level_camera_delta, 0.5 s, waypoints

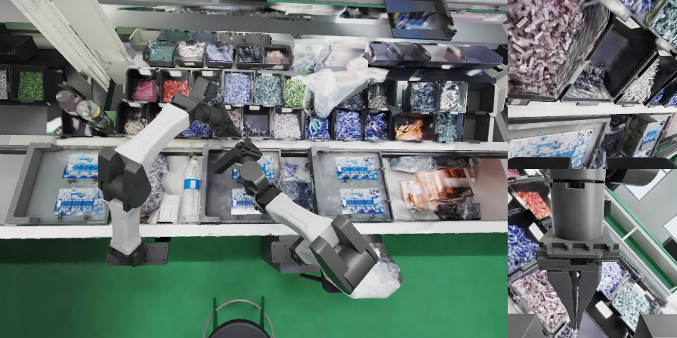R 15 700 323, -31 18 93, 67 -66 35, 24. L -9 722 360, 64 75 14, 68 -64 35, 1. Camera 956, 6 95 31, 100 -6 0

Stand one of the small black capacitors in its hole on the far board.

R500504499499500498501 L502485504502501497499
